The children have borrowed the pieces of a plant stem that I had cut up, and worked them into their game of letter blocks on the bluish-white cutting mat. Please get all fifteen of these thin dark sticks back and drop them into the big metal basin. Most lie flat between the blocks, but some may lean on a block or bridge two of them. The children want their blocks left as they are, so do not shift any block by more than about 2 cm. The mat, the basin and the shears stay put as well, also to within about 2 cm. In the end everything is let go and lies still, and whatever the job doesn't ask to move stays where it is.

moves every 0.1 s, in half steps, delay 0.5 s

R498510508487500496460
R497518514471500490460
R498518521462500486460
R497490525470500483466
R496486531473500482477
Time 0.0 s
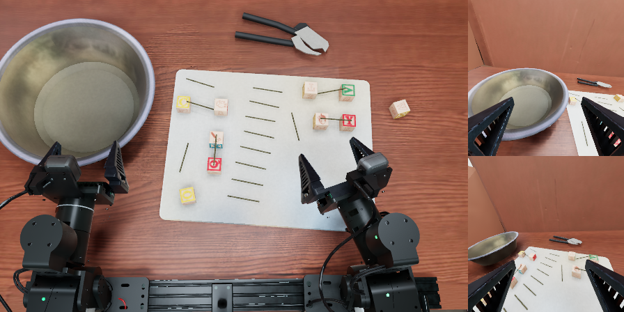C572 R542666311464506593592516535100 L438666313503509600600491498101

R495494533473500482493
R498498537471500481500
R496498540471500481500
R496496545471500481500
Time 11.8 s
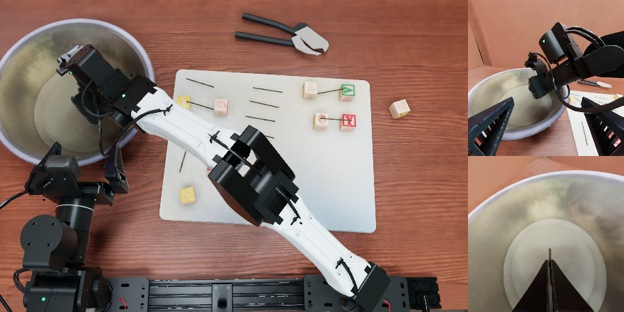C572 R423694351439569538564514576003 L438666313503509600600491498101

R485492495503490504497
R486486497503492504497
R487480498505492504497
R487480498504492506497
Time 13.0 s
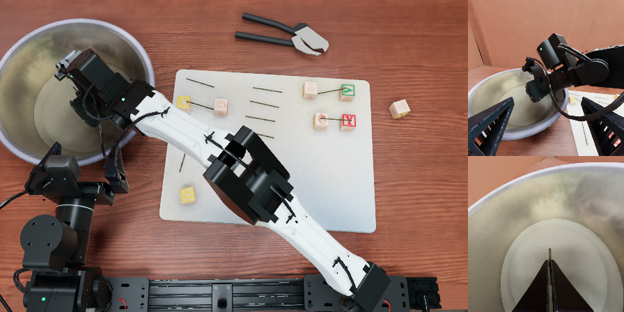C572 R420697351435567536559515579003 L438666313503509600600491498101

hold
hold
R500472509514496498524 L507506499487500503460
R502442519529492494524 L516514499476500504460
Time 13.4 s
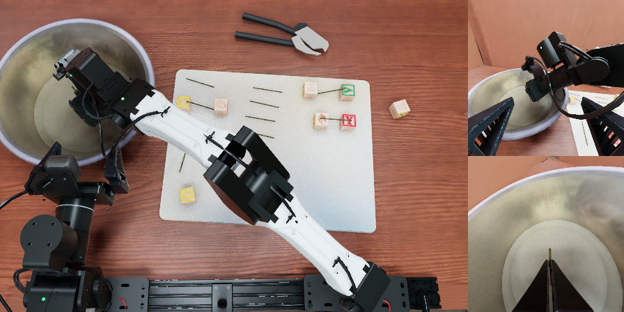C572 R420697351435567535559515579003 L438666313503509600600491498101

R502442519529492496516 L512504499480500504460
R523424522526492493500 L510484503481496506466
R545410527523492489500 L513486504474496507478
R544404528521496493500 L513488504478496505494
R557384534521498497500 L510486507480494504500
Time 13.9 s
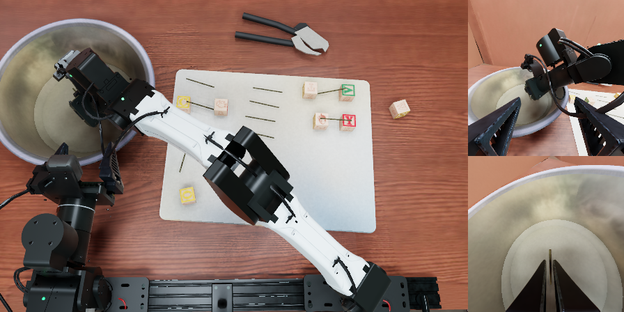C572 R420697351435567535558513581017 L439669313503514599600492498070

R577388538519500494500 L513488509476494504500
R580410533513500491500 L514486512478496505500
R586426533508500488500 L517488515477494502500
R591440527505498485500 L522490515474496503500
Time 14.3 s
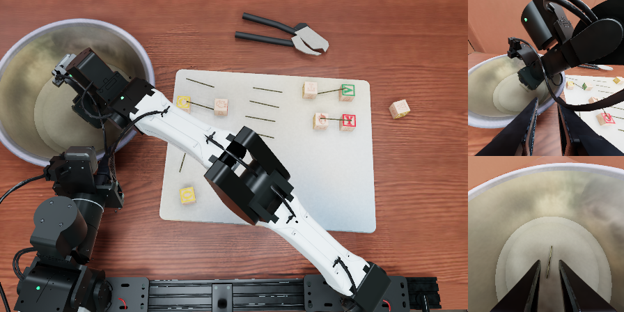C572 R422697351438570535552503586025 L443673313505532595600496496028

R598442523503498484500 L528492516471498504500
R598432523504496487500 L530492517471498504500
R599430522503496488500 L531492519472498502500
R597434521503494488500 L532494520470498501500
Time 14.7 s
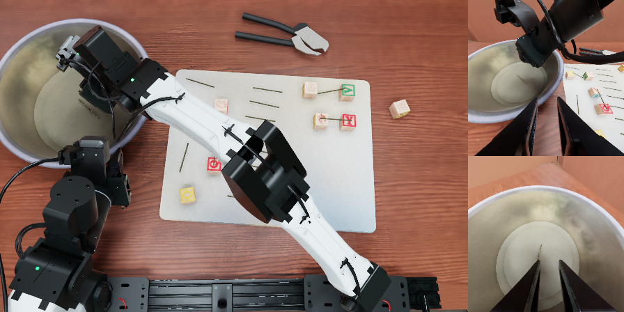C572 R429686354439570538550497587025 L446675313504547588600499496028

R598442519503494488500 L534496521470500501500
R598450519503492488500 L539496519471502499500
R599454517504492487500 L544500519470504498500
R599460517504492487500 L548500519469504496500
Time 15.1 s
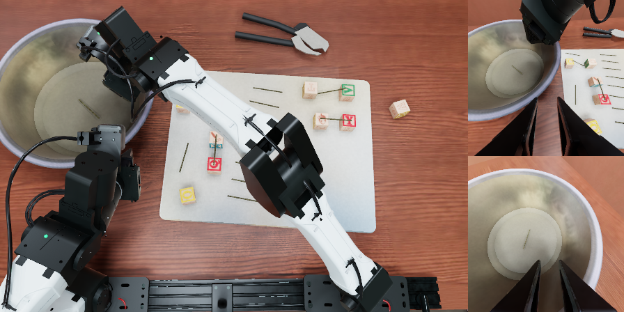C572 R444683358449578535548492587025 L450679314502566575600503494028

R599466517504492487500 L550506520466504497500
R599470517504492487500 L551510518466506497500
R599476515505490485500 L551514518467506495500
R600476514507490486500 L552516517465508494500
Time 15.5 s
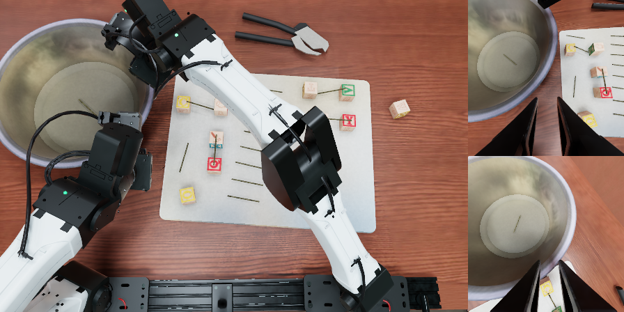C572 R458679361455583532545490589025 L454683315499582558599507492028

R601478512508490484500 L552520517464508496500
R602478510509492482500 L554522517466510497500
R602480510510492480500 L552528517469510496500
R605484509509492478500 L549532518470510497500
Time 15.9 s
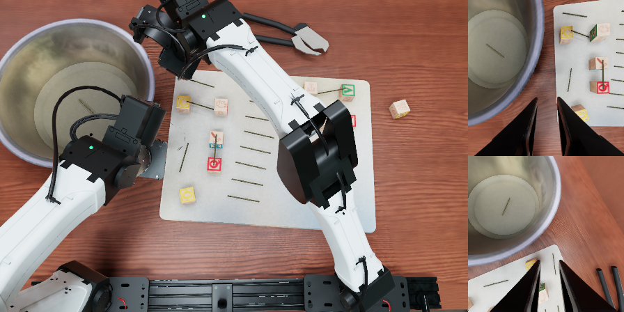C572 R473679365462588530541487590025 L460687317498592538599507488028

R607486508509492478500 L547540518473510496500
R603486508509492478500 L543544517475512497500
R581482504509494482500 L532530511484510497500
R569478500510494485500 L525530508493508496500
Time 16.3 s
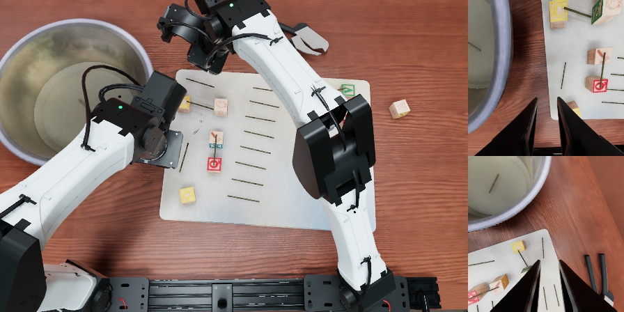C572 R486681367468590529536483592025 L466693318497599517599506484028

R562478497510494485500 L520528510498504495500
R559478498511496487500 L516534508
R557476501511498487500 L512538503
R551476501510500489500 L506536496
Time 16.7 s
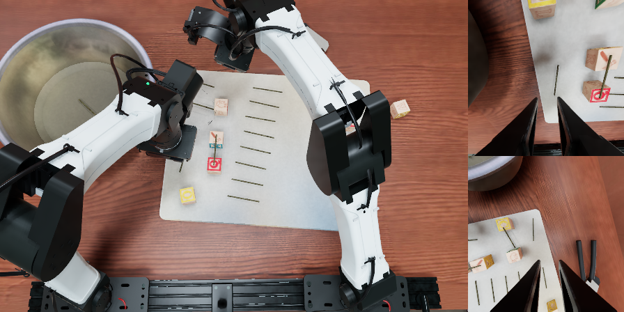C572 R499683370476593528530479593025 L471701320497600501598503480028

R545474500509500491500 L504532493
R541474498508500493500 L504528493
R541474498508500493500 L503528495
R537472498509502495500 L504522493
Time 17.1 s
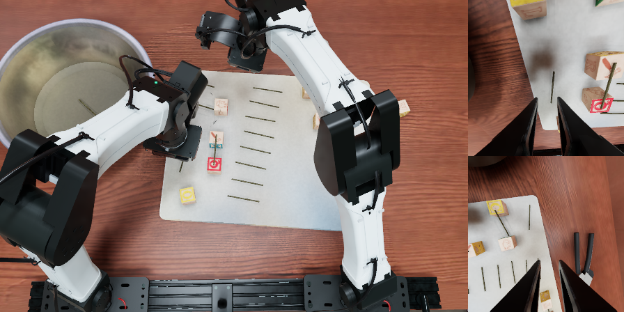C572 R506685370481594529524476594025 L473705322498600500598502479028

R536472500509502495500 L504522495
R536472500509502495500 L507522499
R534472499507504495500 L507522499
R530472497506504496500 L505516498
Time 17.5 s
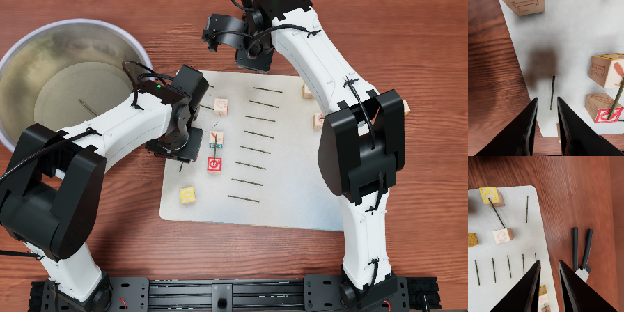C572 R509685370484594529521475594025 L473708322499600500598501479028

R527472495506504496500 L505512498
R527472495505504498500 L505510498
R527472495505504498500 L504510495
R525472494505504498500 L504510495
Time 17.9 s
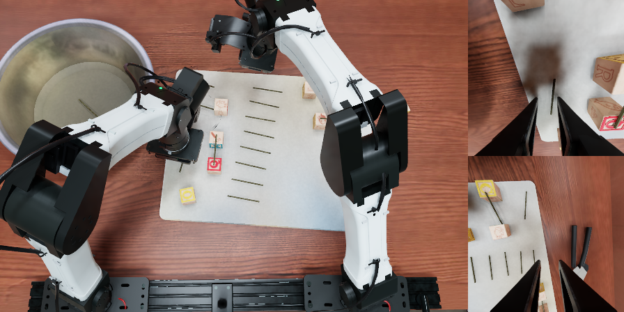C572 R511686370485594530520473594025 L473711322498600500598502479028

R521474497505504498500 L504510497
R512484499 L504508495
R505498498 L504506497
R502508496 L504504497
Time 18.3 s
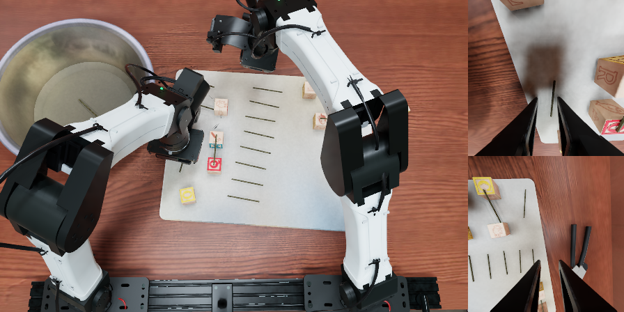C572 R512686370485594530519473594025 L473711322498600500598502479028

R501506498 L504504497
L504504497
L504504497
L501504498
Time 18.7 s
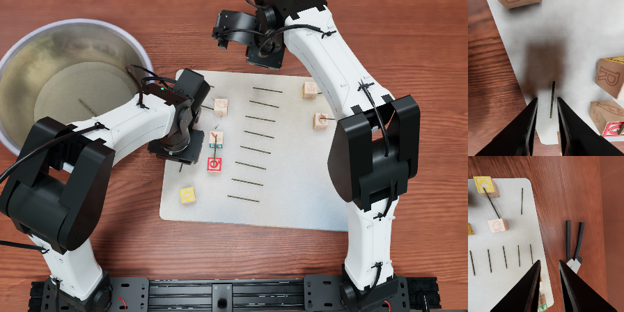C572 R515681370486593533521470593025 L473712322499600499598501479028

L502504496
L502504496
L501504498
hold
L501504498
R501504498498500499500 L501502498500500500473
R504508497494500499500 L500500500500500500473
R507512495490500497500 L494502499499500502492
R506516496488500497500 L492494498
R505518504488500497500 L498474508503500499500
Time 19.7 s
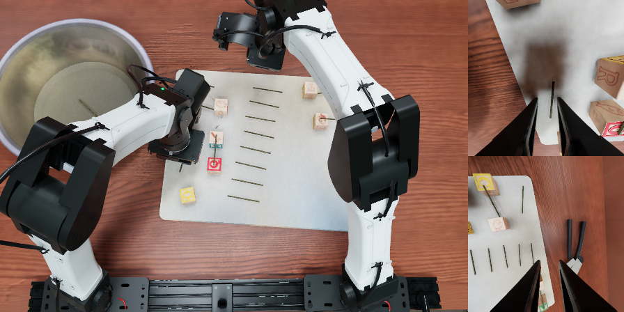C572 R515682370487594533521470593025 L473712322499600499598501478027

R503526504487498496500 L505456518508500497500
R502530505488498497500 L507454521511498496497
R500526504490498497500 L507440526512498495497
R499522506492500498500 L506428525511498496497
